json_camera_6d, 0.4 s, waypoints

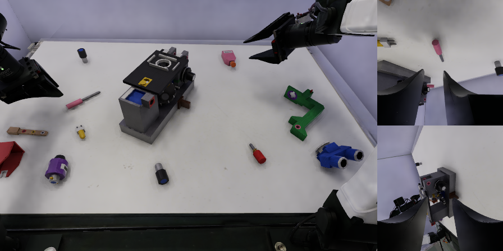R 178 -215 604, -62 -15 77, 41 78 48, 43. L -366 -95 589, 15 51 85, -58 -65 49, 34. Camera 483, 3 -65 -76
{"right": {"position": [0.178, -0.215, 0.604], "rotation": [0.672, -0.613, 0.415, 0.411, 0.776, 0.479], "gripper": 0.043}, "left": {"position": [-0.366, -0.095, 0.589], "rotation": [-0.798, 0.568, -0.202, -0.584, -0.646, 0.492], "gripper": 0.034}}

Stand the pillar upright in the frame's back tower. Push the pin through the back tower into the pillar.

{"right": {"position": [0.226, -0.180, 0.636], "rotation": [0.716, -0.575, 0.396, 0.527, 0.817, 0.234], "gripper": 0.044}, "left": {"position": [-0.372, -0.083, 0.604], "rotation": [-0.751, 0.624, -0.216, -0.636, -0.594, 0.493], "gripper": 0.035}}
